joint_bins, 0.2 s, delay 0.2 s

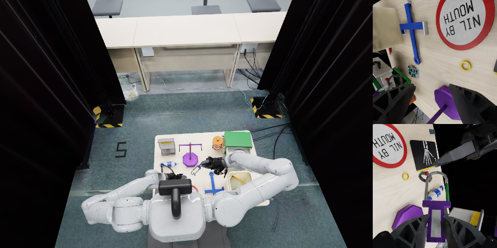R joints 29 -24 -75 -109 -32 -29 -21, 333 -157 200, 16 81 -57, 24 53 81, 21. L joints 71 -36 -26 -122 69 -19 -30, 275 -20 132, 24 -69 -69, 9 72 -69, 46. Camera -155 -43 1414, 56 -1 -83, -5 -100 -2

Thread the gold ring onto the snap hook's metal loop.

128 128 128 128 128 128 128 0 113 103 125 158 81 137 82 152
